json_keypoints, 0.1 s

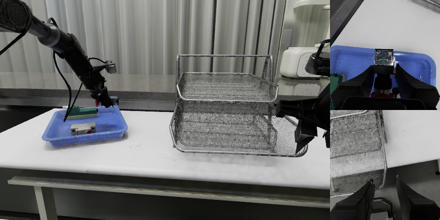R 192 -270 134, 66 -1 -75, -13 -99 -10, 39. L 511 230 100, 33 -36 -87, -85 -51 -11, 37. Camera -172 -61 283, 95 12 -29, 13 -99 0
{"right": {"points": [113.2, -268.7, 224.3, 195.8, -241.0, 136.7, 188.0, -299.4, 130.9]}, "left": {"points": [470.8, 273.8, 204.8, 486.3, 215.7, 97.0, 534.9, 245.1, 103.4]}}

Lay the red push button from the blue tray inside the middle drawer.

{"right": {"points": [113.2, -268.7, 224.3, 195.8, -240.7, 136.6, 187.9, -299.8, 130.9]}, "left": {"points": [462.7, 269.6, 218.0, 495.8, 219.8, 113.5, 512.8, 230.1, 115.9]}}
